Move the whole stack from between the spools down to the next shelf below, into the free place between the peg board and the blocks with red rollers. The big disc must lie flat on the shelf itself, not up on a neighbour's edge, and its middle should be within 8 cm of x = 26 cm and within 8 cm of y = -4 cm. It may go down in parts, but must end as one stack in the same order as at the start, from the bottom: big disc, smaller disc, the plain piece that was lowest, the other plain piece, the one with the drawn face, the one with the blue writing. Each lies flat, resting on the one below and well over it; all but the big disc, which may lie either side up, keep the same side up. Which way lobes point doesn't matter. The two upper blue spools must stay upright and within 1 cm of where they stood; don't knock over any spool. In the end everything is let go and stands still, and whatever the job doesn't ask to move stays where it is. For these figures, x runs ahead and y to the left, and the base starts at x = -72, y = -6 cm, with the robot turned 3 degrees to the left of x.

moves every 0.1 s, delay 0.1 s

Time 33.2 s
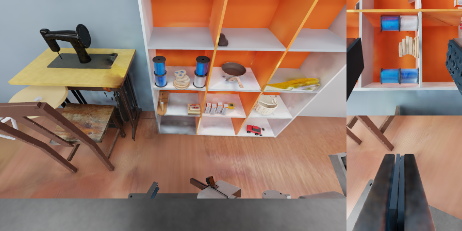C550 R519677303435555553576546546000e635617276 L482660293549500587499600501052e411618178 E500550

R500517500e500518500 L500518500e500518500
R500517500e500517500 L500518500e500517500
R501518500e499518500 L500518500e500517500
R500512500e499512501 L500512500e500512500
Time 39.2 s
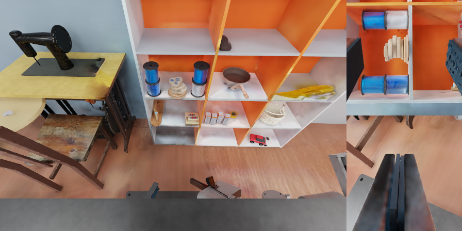C550 R519677303435555553576546545000e635617276 L482660293549500587499600500052e411618178 E500550

B518496499
B518497500
B519497499
B519497499
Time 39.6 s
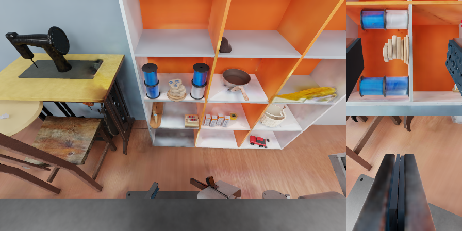C550 R519677303435555553576546545000e635617276 L482660293549500587499600500052e411618178 E500550

B519496499
B519496499
B519496499
B518496499
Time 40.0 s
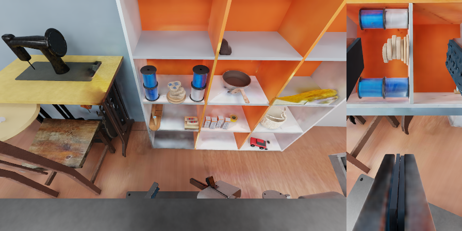C550 R519677303435555553576546545000e635617276 L482660293549500587499600500052e411618178 E500550

B518497499
B518497500
B519497500
B519496499
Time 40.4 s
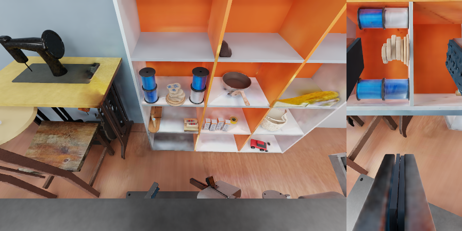C550 R519677303435555553576546545000e635617276 L482660293549500587499600500052e411618178 E500550

B519496499
B519496499
B519496499
B519496499
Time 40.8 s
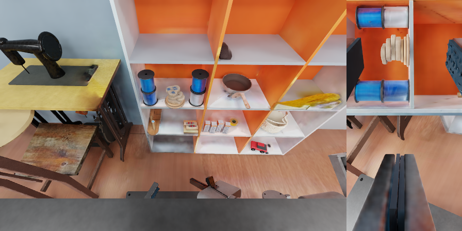C550 R519677303435555553576546545000e635617276 L482660293549500587499600500052e411618178 E500550

B519496499
B518496499
B518497499
B518497499
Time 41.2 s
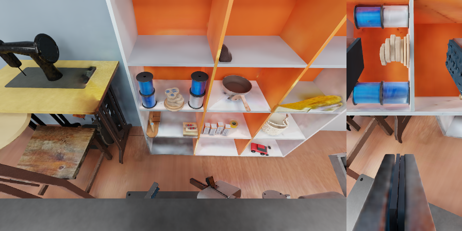C550 R519677303435555553576546545000e635617276 L482660293549500587499600500052e411618178 E500550

B519497500
B519496499
B519496499
B519496499
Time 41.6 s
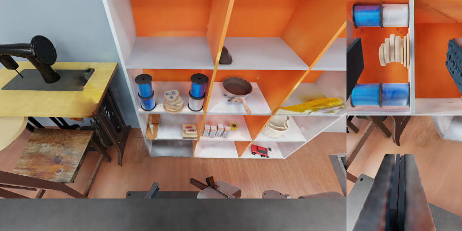C550 R519677303435555553576546545000e635617276 L482660293549500587499600500052e411618178 E500550

B519496499
B519496499
B519497499
B518497499
